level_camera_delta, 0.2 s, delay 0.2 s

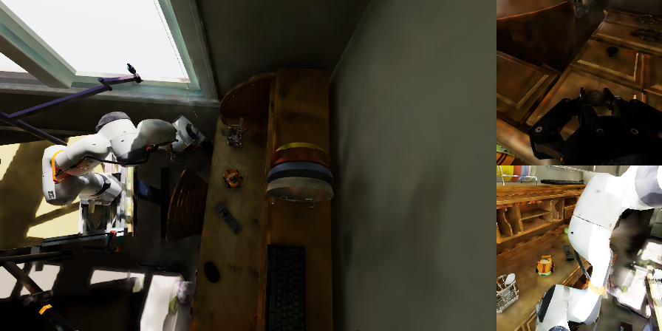R -224 1388 466, 51 76 -39, 6 42 90, 33. Camera 1270, 0 96 28, 100 0 0

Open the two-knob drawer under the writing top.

R460498502500501500467
